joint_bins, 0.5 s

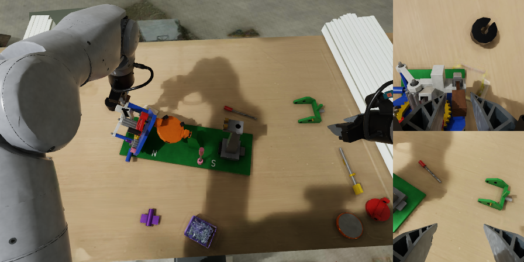R joints -84 53 55 -122 113 12 20, 371 -360 235, 54 19 -82, 34 -94 0, 50. L joints -32 -87 80 -62 112 -1 61, 537 206 153, 3 16 -99, 98 -22 -1, 27. Camera 101 15 757, 46 -2 -89, -5 -100 0

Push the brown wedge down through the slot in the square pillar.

128 128 128 128 128 128 128 154 116 126 126 129 126 128 142 139
